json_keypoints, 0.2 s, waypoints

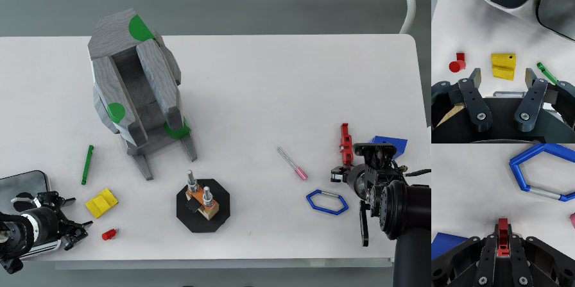R 419 -308 20, 42 2 -91, -4 100 0, 14. L 287 338 60, 32 -38 -87, 76 65 0, 66. Camera 141 18 1183, 28 1 -96, 2 -100 0
{"right": {"points": [367.7, -310.5, 128.5, 419.3, -324.9, 19.8, 418.0, -290.9, 20.0]}, "left": {"points": [248.1, 383.5, 164.3, 319.6, 366.1, 60.1, 254.2, 310.2, 60.1]}}

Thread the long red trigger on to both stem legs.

{"right": {"points": [367.7, -310.5, 128.5, 419.0, -317.9, 19.8, 418.2, -297.9, 19.9]}, "left": {"points": [248.0, 383.4, 164.2, 319.6, 366.2, 60.0, 254.0, 310.0, 60.0]}}
